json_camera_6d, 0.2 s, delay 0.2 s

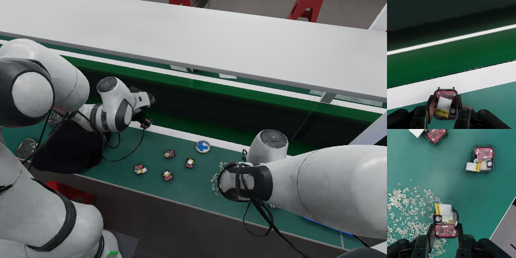R 203 230 820, 0 59 81, 21 79 -58, 35. L -231 -27 1007, 15 34 93, 88 38 -28, 35. Camera 869, 0 -58 -81
{"right": {"position": [0.203, 0.230, 0.820], "rotation": [0.978, -0.168, 0.122, 0.208, 0.789, -0.578], "gripper": 0.035}, "left": {"position": [-0.231, -0.027, 1.007], "rotation": [0.449, -0.860, 0.241, 0.881, 0.383, -0.277], "gripper": 0.035}}

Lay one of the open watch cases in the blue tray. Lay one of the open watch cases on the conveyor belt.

{"right": {"position": [0.274, 0.235, 0.812], "rotation": [0.998, -0.049, 0.034, 0.060, 0.812, -0.580], "gripper": 0.000}, "left": {"position": [-0.223, -0.062, 1.067], "rotation": [0.224, -0.935, 0.274, 0.972, 0.193, -0.135], "gripper": 0.000}}
